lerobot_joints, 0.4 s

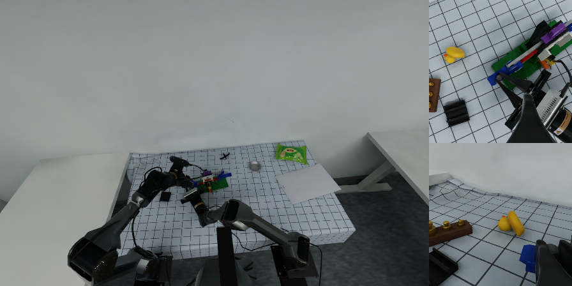R joints 66 153 -84 41 -64 -17, 363 165 78, 88 47 -10, 47 -88 0, 12. L joints -26 74 -57 0 43 -1, 303 148 271, 48 -25 -84, -45 -89 1, 39. Camera -113 7 984, 66 -1 -75, -5 -100 -3
{"right_j1.pos": 65.8, "right_j2.pos": 152.8, "right_j3.pos": -84.4, "right_j4.pos": 41.3, "right_j5.pos": -64.2, "right_j6.pos": -17.4, "right_grip.pos": 12, "left_j1.pos": -26.1, "left_j2.pos": 74.3, "left_j3.pos": -57.0, "left_j4.pos": 0.5, "left_j5.pos": 43.4, "left_j6.pos": -0.9, "left_grip.pos": 39}

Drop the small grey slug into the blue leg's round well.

{"right_j1.pos": 66.5, "right_j2.pos": 154.8, "right_j3.pos": -87.5, "right_j4.pos": 44.6, "right_j5.pos": -66.2, "right_j6.pos": -20.3, "right_grip.pos": 0, "left_j1.pos": -26.1, "left_j2.pos": 74.3, "left_j3.pos": -57.0, "left_j4.pos": 0.5, "left_j5.pos": 43.4, "left_j6.pos": -0.9, "left_grip.pos": 39}
